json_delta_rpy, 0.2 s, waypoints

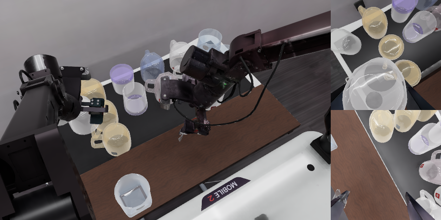R 239 0 164, 22 38 -90, 87 -49 1, 87. L 376 222 165, 38 -24 -89, -54 -84 0, 76. Camera -78 235 785, 48 -28 -83, -50 -87 0

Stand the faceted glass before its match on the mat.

{"right": {"position": {"x": -31.8, "y": 54.2, "z": 5.2}, "rotation": {"roll": 0.1, "pitch": 0.0, "yaw": -0.4}, "grip": 1.00}, "left": {"position": {"x": 25.4, "y": 43.8, "z": -29.2}, "rotation": {"roll": -0.8, "pitch": 0.7, "yaw": 2.5}, "grip": 0.39}}
